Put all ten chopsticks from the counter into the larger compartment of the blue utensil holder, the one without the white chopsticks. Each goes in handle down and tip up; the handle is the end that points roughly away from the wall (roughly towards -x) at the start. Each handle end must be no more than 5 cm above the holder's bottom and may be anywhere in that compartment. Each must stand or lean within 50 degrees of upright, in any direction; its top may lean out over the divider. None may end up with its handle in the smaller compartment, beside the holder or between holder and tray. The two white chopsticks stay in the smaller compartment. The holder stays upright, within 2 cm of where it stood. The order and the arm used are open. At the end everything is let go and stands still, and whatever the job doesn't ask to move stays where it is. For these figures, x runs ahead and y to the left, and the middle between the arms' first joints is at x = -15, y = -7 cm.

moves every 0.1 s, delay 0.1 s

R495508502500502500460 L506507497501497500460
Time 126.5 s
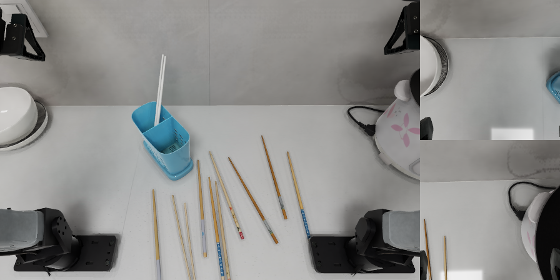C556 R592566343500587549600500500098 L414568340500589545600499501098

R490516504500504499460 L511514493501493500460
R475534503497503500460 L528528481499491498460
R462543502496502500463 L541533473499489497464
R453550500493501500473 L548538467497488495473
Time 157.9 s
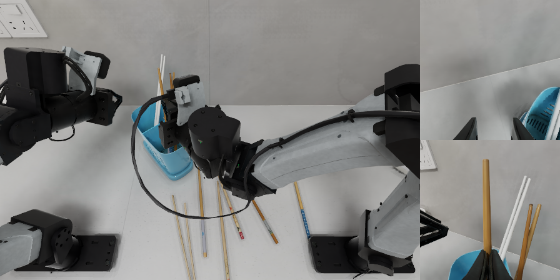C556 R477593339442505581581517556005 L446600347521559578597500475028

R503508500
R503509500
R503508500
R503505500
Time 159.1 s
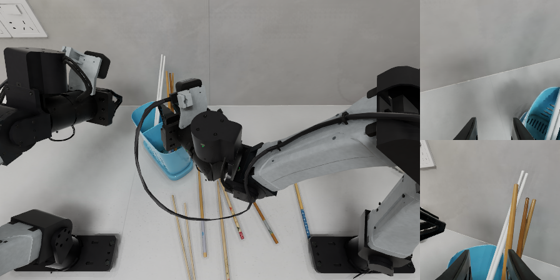C556 R478595338443505582581516556030 L446600347521559578597500475028

R530516468489502493500
R535516461483501491500
R538524465476500489500
R539539471471499486500
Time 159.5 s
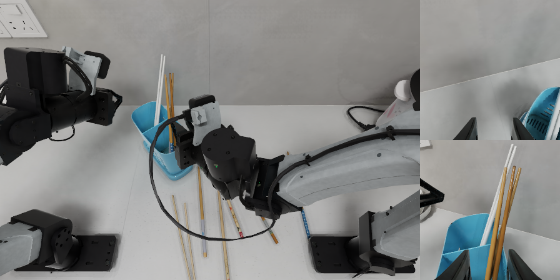C556 R486599328443516581582517554031 L446600347521559578597500475028

R539554478467500481500
R538563480464499477500
R535559482463500474500
R532549486463502474500
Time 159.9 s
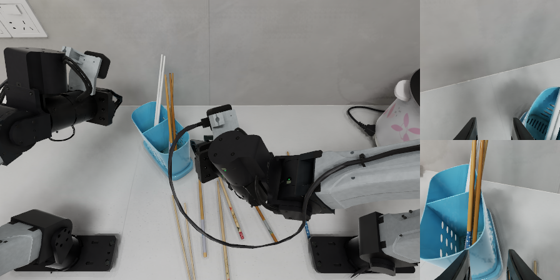C556 R497610323448546572585520549031 L446600347521559578597500475028

R526537487463503474500
R525538486462504472500
R524547487461504470500
R525552487460504470500
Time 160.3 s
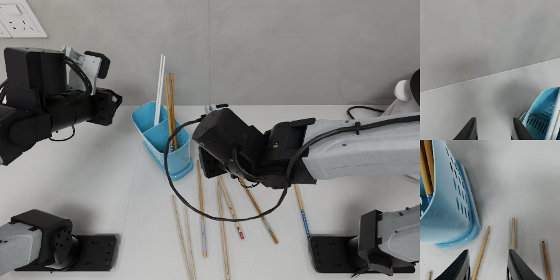C556 R501620323465576554591514539031 L446600347521559578597500475028

R520549489470503477500
R515543492480502485500
R511526490488501492500
R506511493493500496500
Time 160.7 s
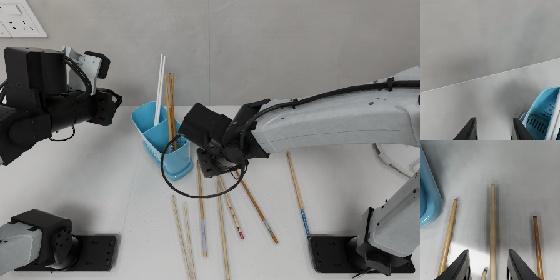C556 R505635323486593533594503533031 L446600347521559578597500475028

R504502496495500498500
R504500496496500498500
R505500497497500498500
R505500497497500498500
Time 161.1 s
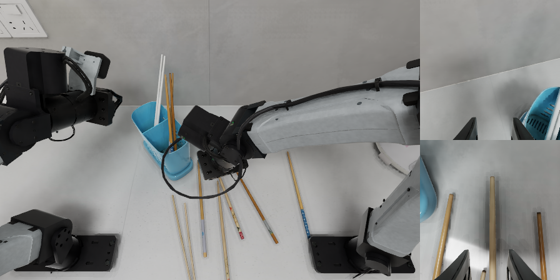C556 R506637322487594531594503533031 L446600347521559578597500475028

R504499498497500498500
R502499498
hold
hold
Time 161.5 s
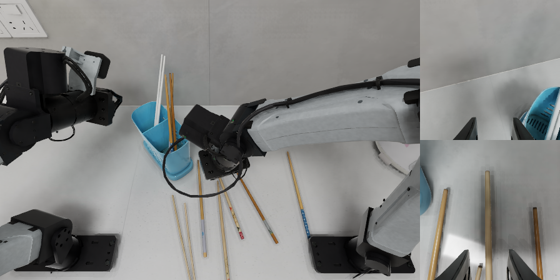C556 R507637321488595529595502532031 L446600347521559578597500475028

hold
hold
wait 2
R499508503500500500492
R498516504500500499492
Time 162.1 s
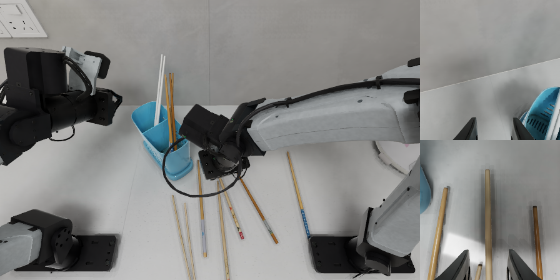C556 R507637321489595528595502532030 L446600347521559578597500475028

R498515504500500500495
R499509503
R500505502501500501500
R501507501500500499500
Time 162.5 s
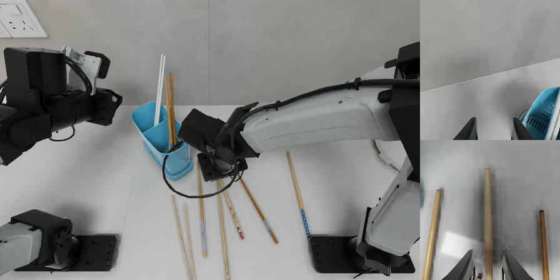C556 R506641322490596527595501532024 L446600347521559578597500475028

R502510500
R503512500499500497500
R501510501
R499508502
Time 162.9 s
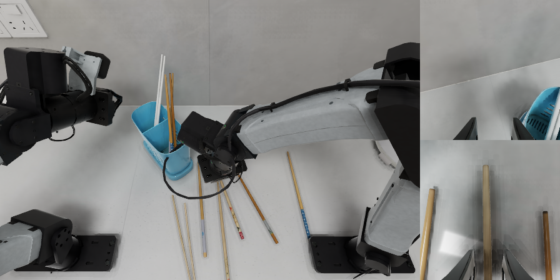C556 R507644321493596526595499532024 L446600347521559578597500475028

R498504503
R499504502
R500504502
R500504502
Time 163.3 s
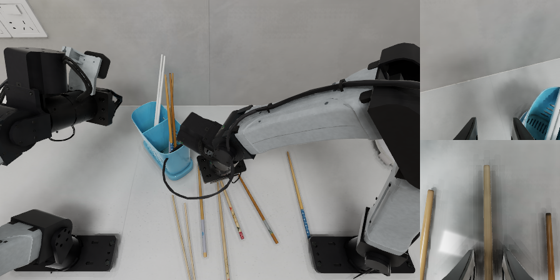C556 R506644322492596526595499532024 L446600347521559578597500475028

R500504502
R500504502
R500504502
R501504501
R501504501
R502504500
R502504500
